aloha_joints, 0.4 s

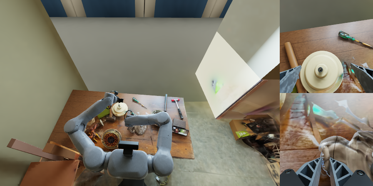R joints 2 -80 -27 -95 157 -10 -65, 428 33 46, 40 -5 -91, -9 -100 2, 9. L joints 5 -38 -13 -96 -134 50 59, 557 181 246, 56 -10 -82, -17 -98 1, 82. Camera -95 -62 1204, 62 3 -78, 6 -100 1
[0.086, -0.664, -0.226, -1.682, -2.338, 0.873, 1.026, 1.00, 0.028, -1.389, -0.479, -1.656, 2.748, -0.174, -1.138, 0.11]

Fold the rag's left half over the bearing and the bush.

[0.086, -0.664, -0.226, -1.682, -2.338, 0.873, 1.026, 1.00, 0.029, -1.084, -0.460, -1.877, 2.681, -0.218, -0.889, 0.00]
